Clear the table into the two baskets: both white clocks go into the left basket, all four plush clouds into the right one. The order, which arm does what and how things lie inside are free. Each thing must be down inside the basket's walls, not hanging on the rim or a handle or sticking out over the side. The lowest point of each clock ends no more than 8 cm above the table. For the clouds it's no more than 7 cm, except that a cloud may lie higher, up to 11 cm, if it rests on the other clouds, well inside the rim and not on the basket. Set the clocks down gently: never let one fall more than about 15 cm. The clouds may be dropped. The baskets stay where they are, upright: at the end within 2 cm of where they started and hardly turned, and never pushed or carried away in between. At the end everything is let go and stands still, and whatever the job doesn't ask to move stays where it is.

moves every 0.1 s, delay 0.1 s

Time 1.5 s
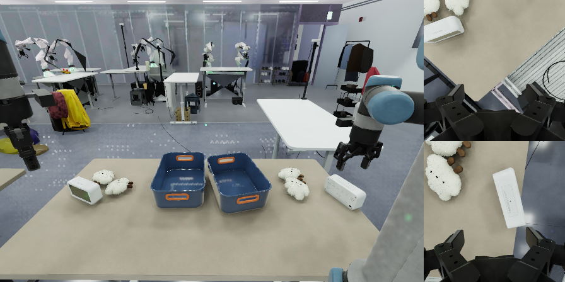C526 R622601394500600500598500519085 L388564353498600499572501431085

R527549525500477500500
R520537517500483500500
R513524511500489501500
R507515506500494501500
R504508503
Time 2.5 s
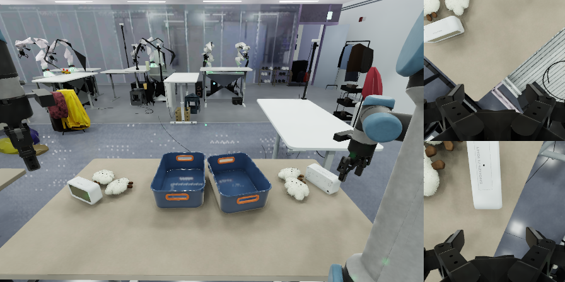C526 R629614401500600500592500539085 L388564353498600499572501431085

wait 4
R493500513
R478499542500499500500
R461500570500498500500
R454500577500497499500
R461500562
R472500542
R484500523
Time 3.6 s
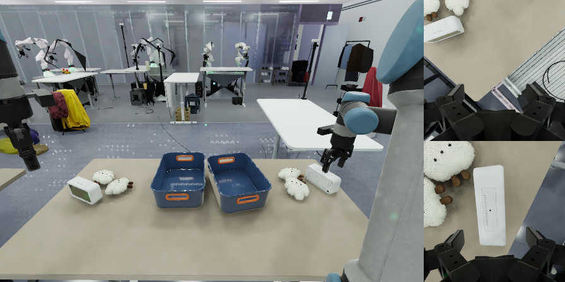C526 R620614418500600500591500540085 L388564353498600499572501431085

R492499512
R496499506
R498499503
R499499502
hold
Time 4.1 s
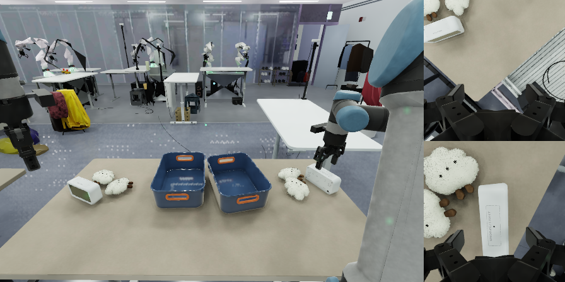C526 R618614421500600500591500541085 L388564353498600499572501431085

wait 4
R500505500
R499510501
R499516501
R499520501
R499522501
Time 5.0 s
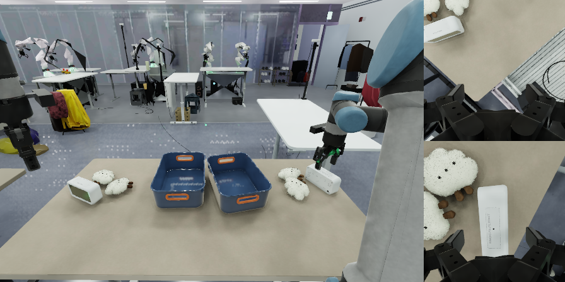C526 R618616422501600500591499541085 L388564353498600499572501431085

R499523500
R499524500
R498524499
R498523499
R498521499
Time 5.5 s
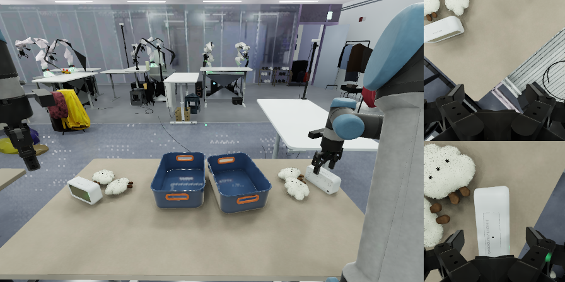C526 R618622423501600500591499541085 L388564353498600499572501431085

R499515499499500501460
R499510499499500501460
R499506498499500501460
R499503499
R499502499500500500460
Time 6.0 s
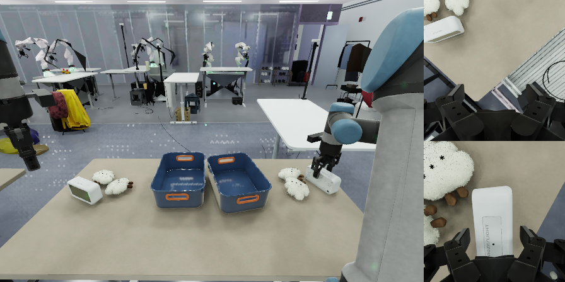C526 R617626422500600500591500541055 L388564353498600499572501431085

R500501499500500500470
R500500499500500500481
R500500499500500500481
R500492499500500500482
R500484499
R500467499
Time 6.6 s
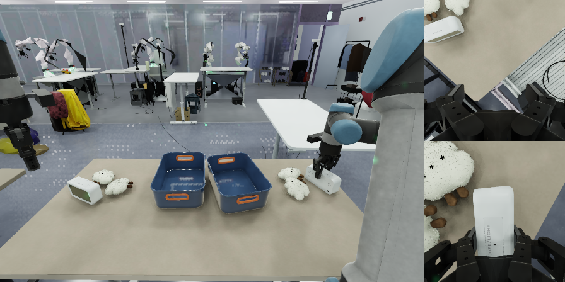C526 R617625422500600499591500541044 L388564353498600499572501431085

R500449500
R494438500
R487431500
R477436499
R468443499
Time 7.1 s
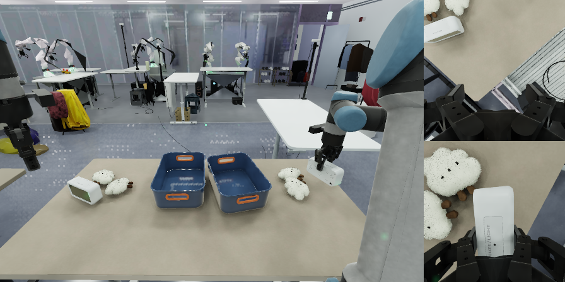C526 R615611421500600499591501541044 L388564353498600499572501431085

R473458499
R480471500
R488481500
R494487501
R498492501
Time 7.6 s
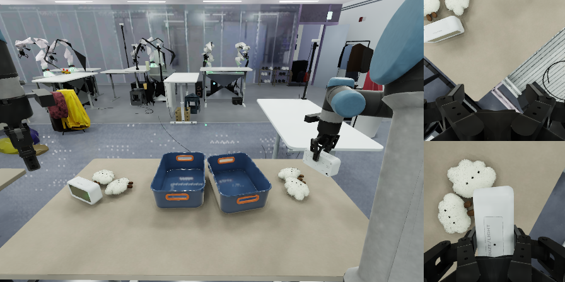C526 R608602421500600499591501541044 L388564353498600499572501431085

R500495501
R502499501
R502501501
R502503501
R502503501
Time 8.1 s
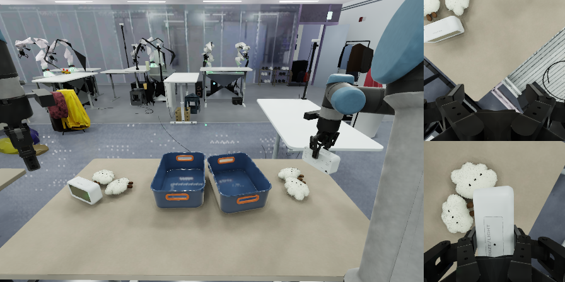C526 R608600421500600500591500541044 L388564353498600499572501431085

R502503500
R502503500
R501503500
R501503499
R500502499
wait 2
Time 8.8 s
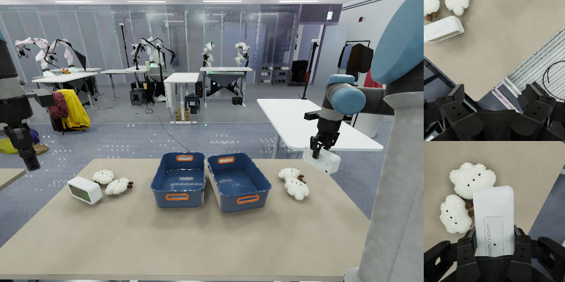C526 R609601422500600500591500541044 L388564353498600499572501431085

hold
R491500503500497500490
R468499511500491500490
R431497522500482500490
R386494531500471500490
R398494527500474500490
R362492527500466500490
R393494518500474500490
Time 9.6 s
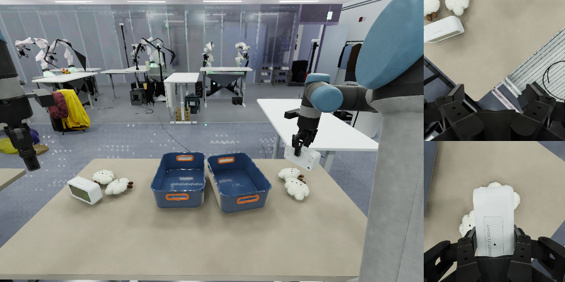C526 R585600429500600500580500560044 L388564353498600499572501431085

R355493513500466500490
R386494507500474500490
R345493498500465500490
R379494495500472500490
R342494481500464500490
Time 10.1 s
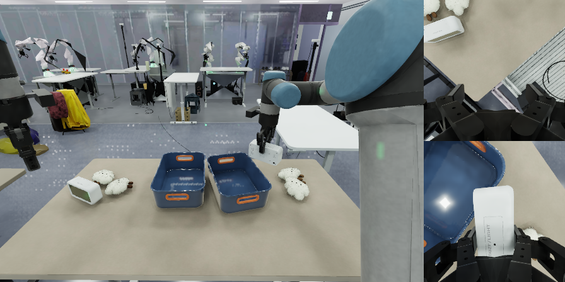C526 R546598432500600499557500582044 L388564353498600499572501431085

R377495482500472500490
R347495466500466500490
R383496471501474500490
R361496455501469500490
R395497463501476500490
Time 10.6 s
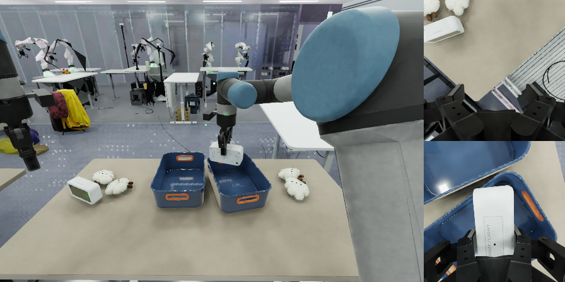C526 R506597425500600499529500596044 L388564353498600499572501431085

R383497451500473500490
R388497446500474500490
R403497450500477500490
R430497462500483500490
R456498475500489500490
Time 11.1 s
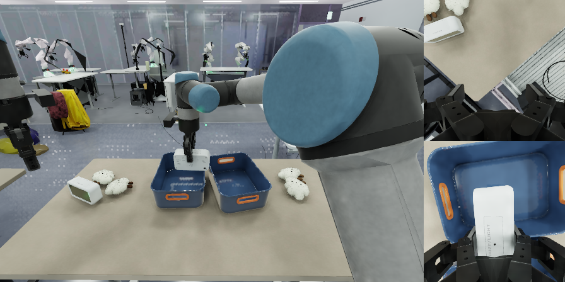C526 R474597411500600500504500600044 L388564353498600499572501431085

R476498486500494500490
R487498493
R493498497
R496498499
hold
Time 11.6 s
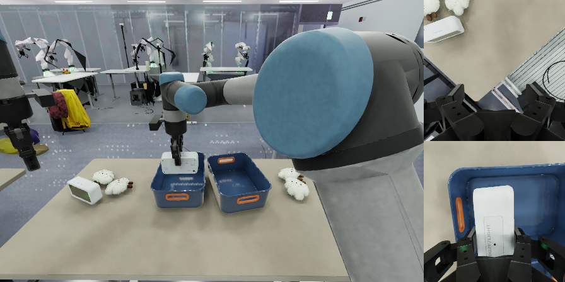C526 R467597408500600500498500600044 L388564353498600499572501431085

hold
hold
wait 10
R500506499
R500511499
R500516499
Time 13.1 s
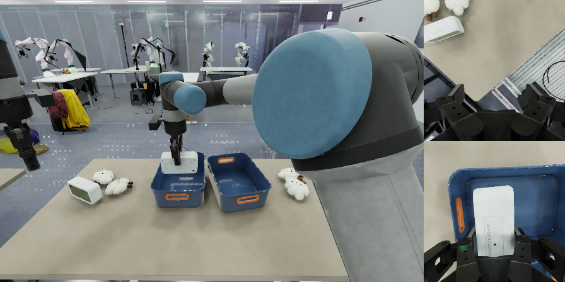C526 R468597408500600500498500600044 L388564353498600499572501431085

R499519499
R499522499
R499523499
R499524499
R499524499
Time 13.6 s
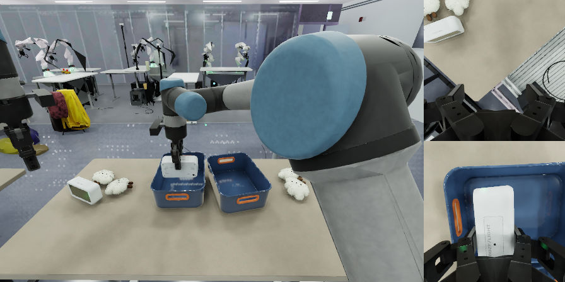C526 R468603408500600500499500600044 L388564353498600499572501431085

R499524498
R499524498
R499524498
R499524499
R499524499
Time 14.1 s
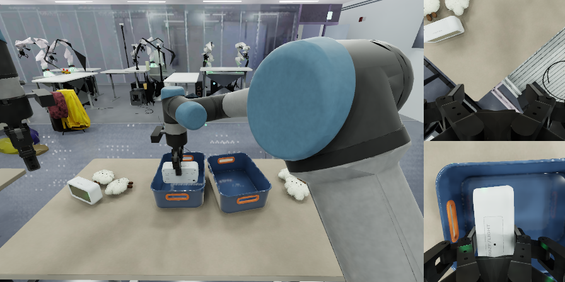C526 R468609408500600500499500600044 L388564353498600499572501431085

R499524499
R499525499
R499525499
R499525499
R499524499
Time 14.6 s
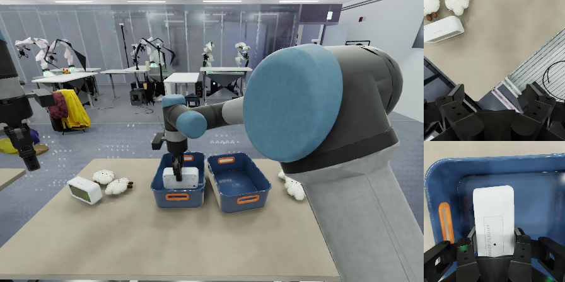C526 R468616408500600500499500600044 L388564353498600499572501431085

R499524499
R499524499
R499523499
R499521499
R499515498500500500521
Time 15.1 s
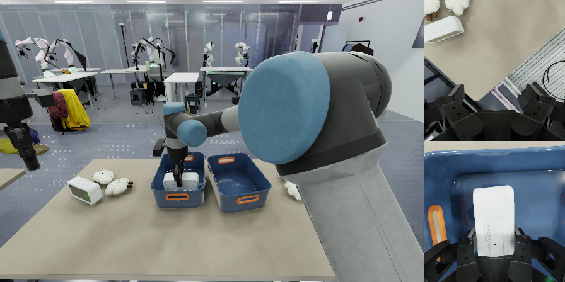C526 R468622408500600500499500600044 L388564353498600499572501431085

R499510498500500500521
R499506498500500500521
R499504499500500500521
R499496499500500500512
R499490499
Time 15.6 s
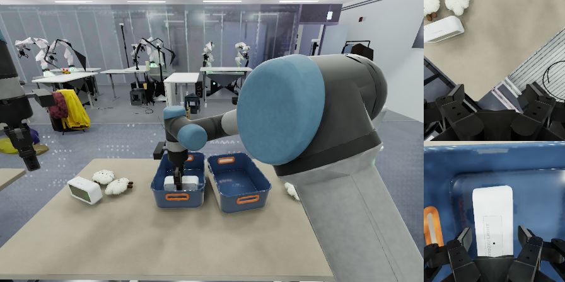C526 R468624408500600500499500600065 L388564353498600499572501431085

R499476499
R499462499
R498454500500500500520
R498450500500500500520
R498459500501500500520
